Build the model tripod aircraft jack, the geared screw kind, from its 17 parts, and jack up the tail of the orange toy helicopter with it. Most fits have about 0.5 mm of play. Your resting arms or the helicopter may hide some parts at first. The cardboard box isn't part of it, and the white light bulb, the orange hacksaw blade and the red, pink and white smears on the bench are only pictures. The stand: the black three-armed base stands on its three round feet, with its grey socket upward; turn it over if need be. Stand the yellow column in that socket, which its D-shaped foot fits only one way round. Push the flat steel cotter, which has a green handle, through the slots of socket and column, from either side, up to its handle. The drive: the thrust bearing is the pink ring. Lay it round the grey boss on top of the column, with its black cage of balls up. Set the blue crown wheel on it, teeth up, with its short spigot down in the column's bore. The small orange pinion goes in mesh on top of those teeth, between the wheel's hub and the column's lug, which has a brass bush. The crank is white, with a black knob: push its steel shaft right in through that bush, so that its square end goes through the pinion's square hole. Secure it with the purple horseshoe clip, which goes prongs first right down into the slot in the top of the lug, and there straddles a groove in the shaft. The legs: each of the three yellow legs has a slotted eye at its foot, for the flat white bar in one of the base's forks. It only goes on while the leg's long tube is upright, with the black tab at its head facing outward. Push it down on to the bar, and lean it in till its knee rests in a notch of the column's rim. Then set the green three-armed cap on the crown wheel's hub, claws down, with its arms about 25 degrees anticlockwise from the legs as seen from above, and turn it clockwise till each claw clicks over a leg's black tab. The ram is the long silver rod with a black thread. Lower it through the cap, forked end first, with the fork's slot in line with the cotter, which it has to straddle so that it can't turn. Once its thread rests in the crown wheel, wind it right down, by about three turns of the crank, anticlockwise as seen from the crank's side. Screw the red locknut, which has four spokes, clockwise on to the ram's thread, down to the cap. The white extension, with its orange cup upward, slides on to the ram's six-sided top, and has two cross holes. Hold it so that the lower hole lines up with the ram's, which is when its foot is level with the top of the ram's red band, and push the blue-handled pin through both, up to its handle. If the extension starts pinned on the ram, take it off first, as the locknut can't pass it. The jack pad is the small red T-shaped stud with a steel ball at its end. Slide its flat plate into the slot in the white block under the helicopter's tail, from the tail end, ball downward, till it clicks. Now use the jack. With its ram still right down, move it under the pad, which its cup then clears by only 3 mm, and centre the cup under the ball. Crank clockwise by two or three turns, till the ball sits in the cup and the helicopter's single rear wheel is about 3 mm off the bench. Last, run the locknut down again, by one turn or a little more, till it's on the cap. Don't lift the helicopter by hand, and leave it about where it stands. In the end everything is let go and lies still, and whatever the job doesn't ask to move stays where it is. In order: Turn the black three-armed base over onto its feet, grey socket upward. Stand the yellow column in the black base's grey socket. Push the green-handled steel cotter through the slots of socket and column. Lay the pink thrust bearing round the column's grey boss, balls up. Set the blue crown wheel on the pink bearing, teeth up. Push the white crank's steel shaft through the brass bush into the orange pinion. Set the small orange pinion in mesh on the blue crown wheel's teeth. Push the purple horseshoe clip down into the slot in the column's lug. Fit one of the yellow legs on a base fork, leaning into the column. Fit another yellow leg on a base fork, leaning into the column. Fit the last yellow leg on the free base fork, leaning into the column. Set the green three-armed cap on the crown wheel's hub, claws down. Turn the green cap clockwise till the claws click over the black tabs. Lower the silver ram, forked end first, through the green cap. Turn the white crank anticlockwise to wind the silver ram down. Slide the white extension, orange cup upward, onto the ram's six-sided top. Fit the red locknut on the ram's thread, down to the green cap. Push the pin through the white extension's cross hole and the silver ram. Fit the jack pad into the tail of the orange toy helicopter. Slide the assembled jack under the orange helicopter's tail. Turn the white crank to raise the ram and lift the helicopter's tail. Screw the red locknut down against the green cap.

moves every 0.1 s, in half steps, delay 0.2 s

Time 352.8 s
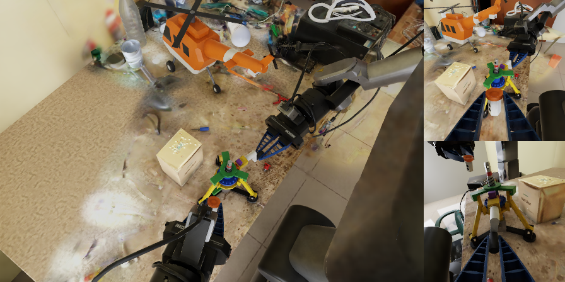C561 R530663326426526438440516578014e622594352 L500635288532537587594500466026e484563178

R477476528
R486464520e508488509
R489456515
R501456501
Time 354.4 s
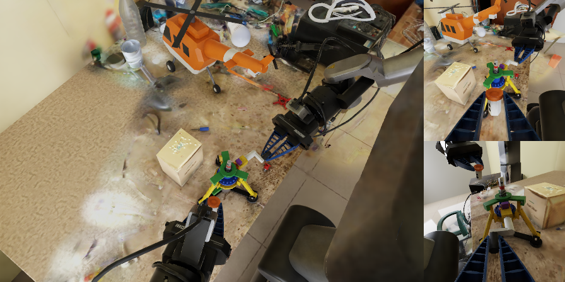C561 R533657321426526438440515578014e629590351 L500635288532537587594500466026e484563178

R477526526
R476512530
R473502532e471512507
R480494526e483506505
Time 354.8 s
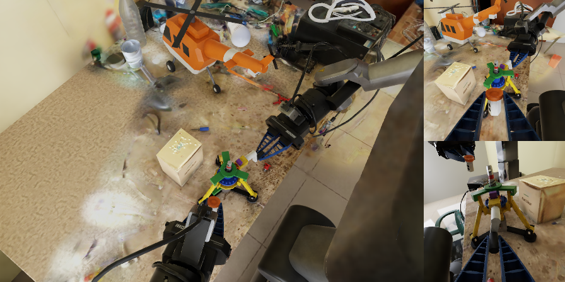C561 R530663326426526438440515578014e623595351 L500635288532537587594500466026e484563178

R483488520
R495494510
R497496505
hold
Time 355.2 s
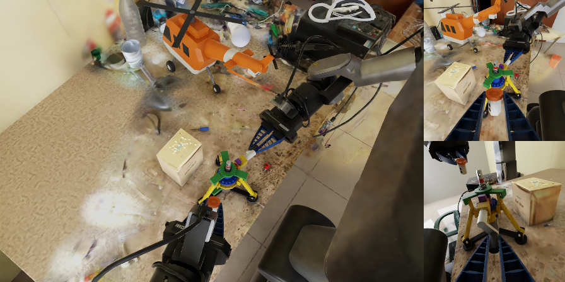C561 R527662330426526438440516578014e620596352 L500635288532537587594500466026e484563178

hold
R496496504
R494492508
R492484509
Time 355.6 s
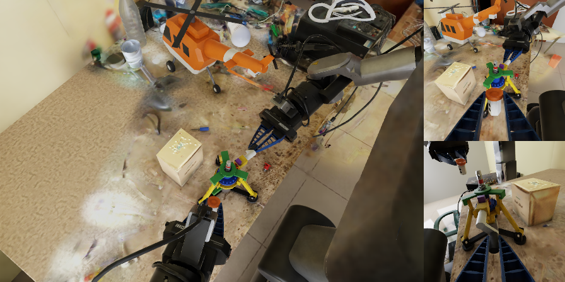C561 R526661330426526438440516578014e620595352 L500635288532537587594500466026e484563178

R492480512
R494482508
R497486505
R499492501
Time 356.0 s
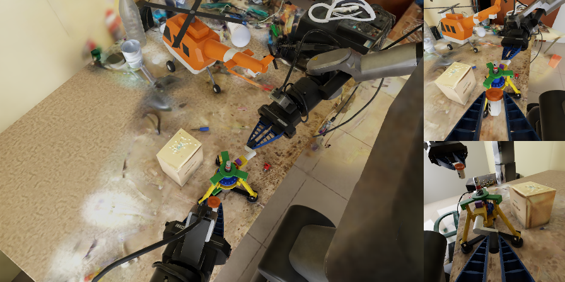C561 R525658332426526438440516578014e620594354 L500635288532537587594500466026e484563178

hold
hold
hold
hold
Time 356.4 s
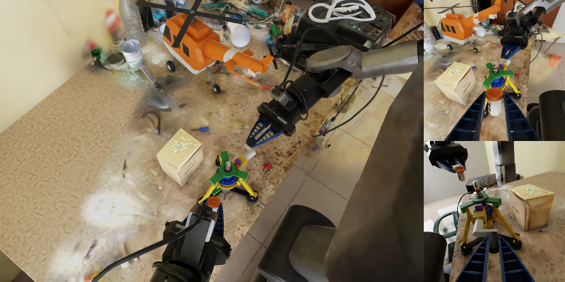C561 R525657332426526438439515578014e620594354 L500635288532537587594500466026e484563178

hold
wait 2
R500500500500500500519
R500500500500500500519
R500500500500500500515
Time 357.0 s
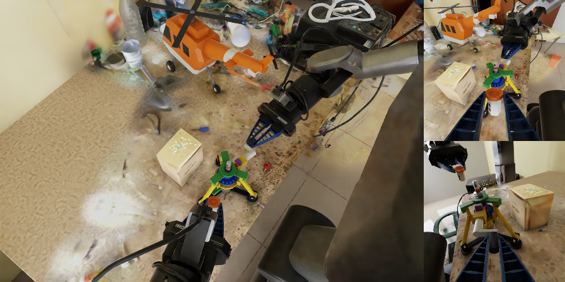C561 R525657332426526438440516578015e621594354 L500635288532537587594500466026e484563178

hold
hold
hold
hold
